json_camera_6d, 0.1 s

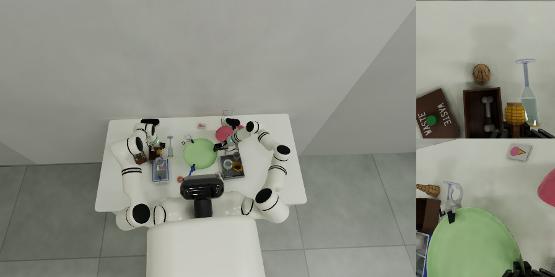R 45 65 1457, -56 36 75, 81 5 58, 5. L -284 56 1467, 1 30 95, 100 -2 0, 18. Camera 1438, -1 -46 -89
{"right": {"position": [0.045, 0.065, 1.457], "rotation": [-0.174, -0.930, 0.324, 0.811, 0.051, 0.583], "gripper": 0.005}, "left": {"position": [-0.284, 0.056, 1.467], "rotation": [-0.024, -0.954, 0.298, 1.000, -0.024, 0.002], "gripper": 0.018}}

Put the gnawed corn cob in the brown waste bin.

{"right": {"position": [0.044, 0.065, 1.457], "rotation": [-0.173, -0.930, 0.324, 0.811, 0.052, 0.583], "gripper": 0.000}, "left": {"position": [-0.321, 0.065, 1.494], "rotation": [-0.098, -0.950, 0.296, 0.995, -0.092, 0.036], "gripper": 0.000}}
